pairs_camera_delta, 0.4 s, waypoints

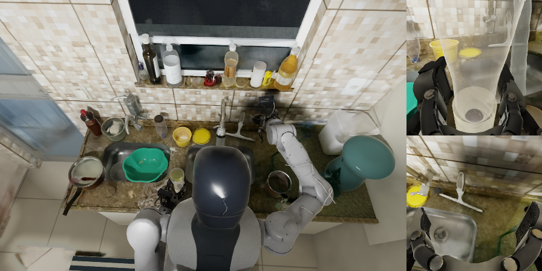R 293 -103 1168, -9 -41 91, 99 -11 5, 121. L -124 236 1230, 38 -89 26, 92 33 -21, 64. Camera 1286, 0 -51 -86

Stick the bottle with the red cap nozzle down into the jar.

L: position x=+0 y=+2 z=+4 rotation rx=-0.9 ry=+0.0 rz=+0.0 grip=+27
